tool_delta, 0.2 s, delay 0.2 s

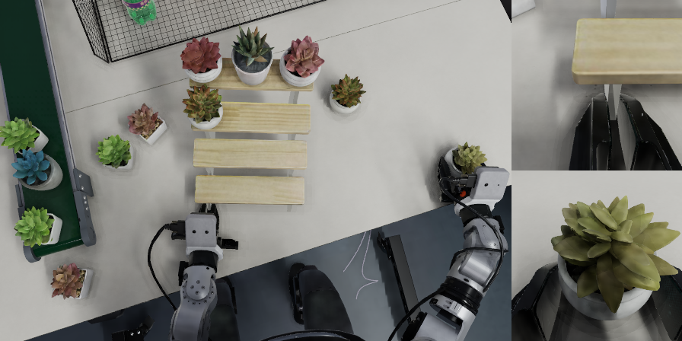R 385 811 208, 1 35 94, 100 1 -1, 60. L -86 815 125, 3 43 90, 100 1 -3, 8. Camera 825, 0 97 23, 100 0 0

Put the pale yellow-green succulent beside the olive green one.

R526482490510499497459 L500500500500500500492
